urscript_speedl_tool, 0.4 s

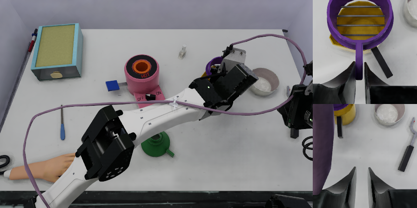R 333 503 287, -7 56 82, 100 -1 9, 14. L 204 605 419, 27 54 80, 95 0 -32, 10. Camera 727, 0 86 51, 100 -1 0

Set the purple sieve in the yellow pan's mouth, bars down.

speedl(in_tool([0.000, 0.000, 0.001, 0.00, 0.00, 0.00]), a=5) # right
rq_move(215) # right
speedl(in_tool([-0.021, 0.000, 0.022, 0.01, 0.00, 0.00]), a=5) # left
rq_move(255) # left
